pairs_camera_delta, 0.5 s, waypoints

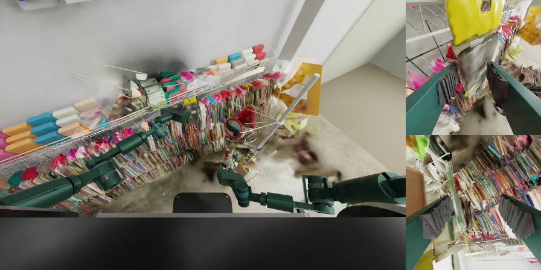R 146 219 903, -12 -27 95, -94 -27 -20, 65. L -107 -167 915, 46 -36 81, 88 30 -37, 40. Base. Camera 1590, 0 -51 -86

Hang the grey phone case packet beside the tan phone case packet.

R: position x=+0 y=+0 z=+0 grip=-1 | L: position x=+6 y=+9 z=-8 rotation rx=+0.8 ry=+6.6 rz=+7.1 grip=-23
